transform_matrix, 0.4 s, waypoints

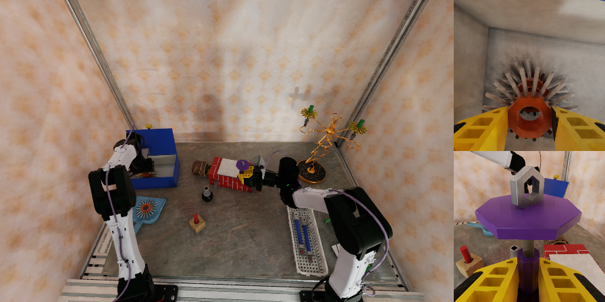R 385 -10 196, 25 97 -8, 97 -25 0, 16. L 490 454 58, 25 10 -96, 25 -97 -3, 39. Camera -86 24 823, 69 3 -72, 4 -100 -1
right matrix: 0.018 0.969 0.247 0.385 0.077 -0.247 0.966 -0.010 0.997 0.002 -0.079 0.196; gripper: 0.016
left matrix: 0.936 0.250 0.250 0.490 0.232 -0.968 0.097 0.454 0.266 -0.033 -0.963 0.058; gripper: 0.039

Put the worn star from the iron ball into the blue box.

right matrix: 0.019 0.969 0.246 0.384 0.077 -0.247 0.966 -0.010 0.997 0.001 -0.080 0.196; gripper: 0.000
left matrix: 0.932 0.222 0.286 0.498 0.208 -0.975 0.078 0.454 0.296 -0.013 -0.955 0.056; gripper: 0.029
